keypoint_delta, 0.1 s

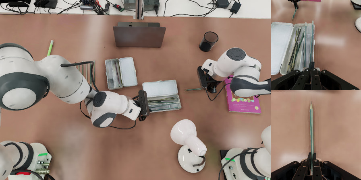R 433 948 423, 1 100 1, -11 -1 99, 6. L 85 926 272, 66 75 7, 11 1 -99, 0. Camera 965, 1 92 39, 100 -1 0

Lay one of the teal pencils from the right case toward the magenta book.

R495468498500501487497501510 L498506499498502492497502501
